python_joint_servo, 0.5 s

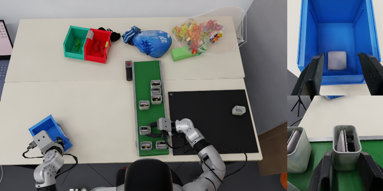R joints -40 -39 41 17 34 -4 59, 265 -1 52, -4 95 -31, 100 4 0, 29. L joints 21 63 42 -15 -106 52 47, 213 386 81, 55 39 -74, 60 -80 2, 46. Camera 30 8 1008, 39 1 -92, 0 -100 -1
right.servo_j([-0.694, -0.681, 0.719, 0.299, 0.596, -0.077, 1.038])
right.gripper.move(0.029)
left.servo_j([0.366, 1.099, 0.729, -0.269, -1.843, 0.904, 0.818])
left.gripper.move(0.046)

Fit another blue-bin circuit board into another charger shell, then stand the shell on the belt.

right.servo_j([-0.689, -0.681, 0.722, 0.297, 0.604, -0.073, 1.042])
right.gripper.move(0.016)
left.servo_j([0.371, 1.099, 0.725, -0.277, -1.837, 0.907, 0.838])
left.gripper.move(0.045)
